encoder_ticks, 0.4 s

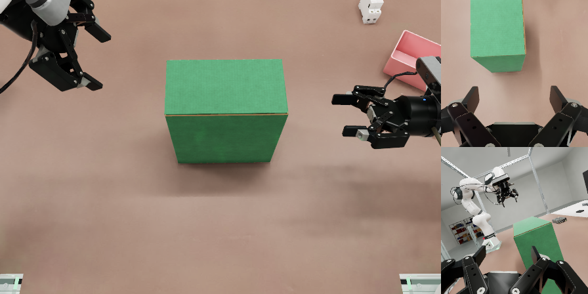R joints 56 0 -52 -159 94 92 -137, 332 -227 258, 2 100 0, 93 -2 -38, 88. L joints -13 -23 -19 -136 -39 123 79, 362 172 369, -1 -47 -88, -100 3 -1, 88. Camera 20 -6 834, 40 -1 -92, -1 -100 1
2688,2046,1451,240,3120,3094,484,88,1898,1785,1835,506,1607,3445,2943,88

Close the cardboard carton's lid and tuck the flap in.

done
